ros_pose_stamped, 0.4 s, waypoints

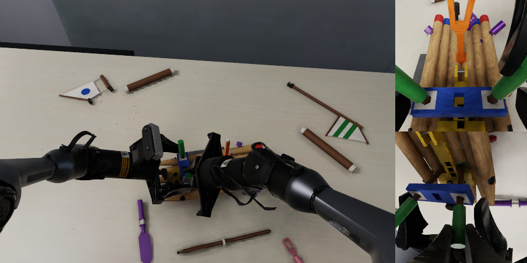R 272 12 133, 23 57 -78, -97 5 -25, 12. L 308 42 94, 26 -83 -50, -95 -30 0, 96. Camera -8 -31 734, 55 6 -83, 10 -99 0
right_pose: {position: {x: 0.2721, y: 0.0124, z: 0.1330}, orientation: {x: -0.677, y: 0.659, z: 0.125, w: 0.303}}
right_gripper: {position: 0.0119}
left_pose: {position: {x: 0.3076, y: 0.0415, z: 0.0939}, orientation: {x: 0.697, y: -0.512, z: 0.404, w: 0.299}}
left_gripper: {position: 0.0957}

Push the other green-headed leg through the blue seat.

right_pose: {position: {x: 0.2732, y: 0.0121, z: 0.1252}, orientation: {x: -0.674, y: 0.663, z: 0.127, w: 0.300}}
right_gripper: {position: 0.0000}
left_pose: {position: {x: 0.3079, y: 0.0419, z: 0.0939}, orientation: {x: 0.697, y: -0.512, z: 0.404, w: 0.299}}
left_gripper: {position: 0.0967}
